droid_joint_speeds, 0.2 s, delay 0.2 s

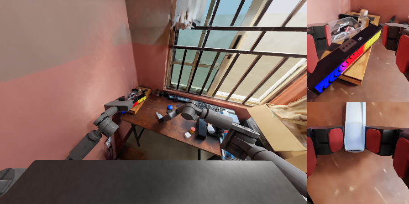R joints 151 -85 16 68 46 -63 -155, 688 -106 36, 40 29 -87, 59 -81 0, 15. L joints -99 -93 136 -110 36 68 -44, 795 238 235, 90 -9 -43, -10 -100 1, 106. Torso joints 582. Base. Head 0 43. Camera 134 -1 795, 73 0 -68, 0 -100 0

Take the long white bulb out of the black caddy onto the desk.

[0.01, 0.08, 0.05, 0.24, -0.03, -0.17, 0.13, 0.39, 0.00, 0.00, 0.00, 0.00, 0.00, 0.00, 0.00, 0.00, 0.000, 0.000, 0.000, 0.00, 0.00, 0.00]
